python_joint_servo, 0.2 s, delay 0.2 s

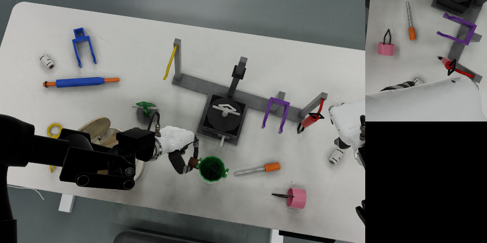R joints 142 -58 -63 110 -71 9 -13, 410 -321 214, -2 13 -99, 98 21 0, 34, tips -42 127 185, -42 179 195, -48 131 147, -67 136 137, -87 143 130. L joints -90 17 19 -101 35 19 35, 311 -29 81, -38 -58 -72, 92 -22 -31, 24, tips 17 111 196, 17 171 199, 28 130 154, 49 134 149, 71 139 144. Camera 182 -23 967, 25 4 -97, 16 -99 0
right.servo_j([2.482, -1.012, -1.098, 1.924, -1.238, 0.160, -0.235])
right.gripper.move(0.034)
right.move_thumb(-0.042, 0.127, 0.185)
right.move_index(-0.042, 0.179, 0.195)
right.move_middle(-0.048, 0.131, 0.147)
right.move_ring(-0.067, 0.136, 0.137)
right.move_little(-0.087, 0.143, 0.130)
left.servo_j([-1.570, 0.303, 0.336, -1.763, 0.608, 0.330, 0.602])
left.gripper.move(0.024)
left.move_thumb(0.017, 0.111, 0.196)
left.move_index(0.017, 0.171, 0.199)
left.move_middle(0.028, 0.130, 0.154)
left.move_ring(0.049, 0.134, 0.149)
left.move_little(0.071, 0.139, 0.144)

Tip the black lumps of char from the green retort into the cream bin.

right.gripper.move(0.041)
right.move_thumb(-0.042, 0.128, 0.184)
right.move_index(-0.042, 0.178, 0.195)
left.servo_j([-1.606, 0.296, 0.369, -1.769, 0.569, 0.348, 0.573])
left.gripper.move(0.006)
